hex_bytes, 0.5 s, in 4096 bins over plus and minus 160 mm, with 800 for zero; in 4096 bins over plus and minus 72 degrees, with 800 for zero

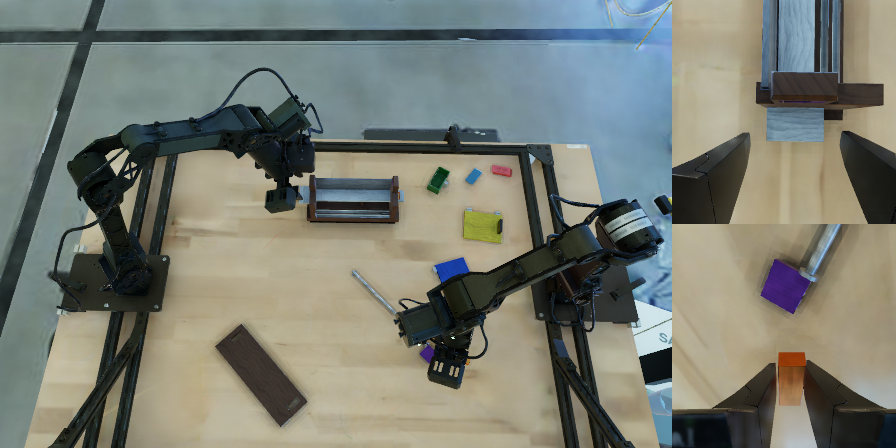R 232 966 166, 15 96 -23, 37 16 92, 15. L -88 923 517, 37 93 -1, -2 -1 -100, 54. Camera 1023, 0 91 42, 100 0 0

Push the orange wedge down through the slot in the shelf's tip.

B58BE7559A6BAE875FFFF800800800800800800520
